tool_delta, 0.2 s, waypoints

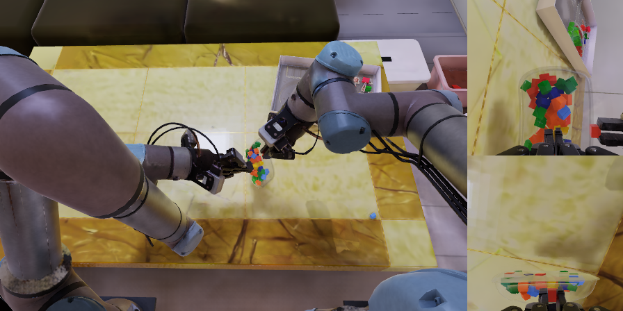R 55 708 400, -39 92 -9, 20 -1 -98, 11. L 6 751 383, 84 50 19, 49 -86 11, 4. Camera 857, -4 87 49, 100 4 0

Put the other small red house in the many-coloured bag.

R500500500500500500514 L500500500500500500496
